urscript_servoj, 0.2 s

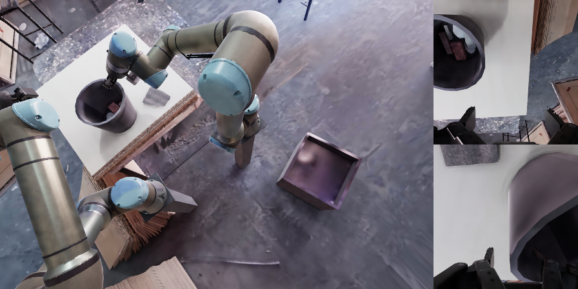R joints 111 -95 126 -158 -80 -1, 437 81 239, 49 38 -78, -48 87 13, 52. L joints 72 -128 111 -103 -82 -15, 369 341 425, 50 0 -87, 1 100 1, 88. Camera -314 10 990, 30 -11 -95, -62 -78 -10
servoj([1.9343, -1.6650, 2.1909, -2.7539, -1.3915, -0.0193]) # right
rq_move(104) # right
servoj([1.2610, -2.2289, 1.9454, -1.7970, -1.4287, -0.2536]) # left
rq_move(0) # left

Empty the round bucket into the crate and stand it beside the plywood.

servoj([1.9373, -1.6491, 2.1851, -2.7642, -1.3934, -0.0168]) # right
rq_move(167) # right
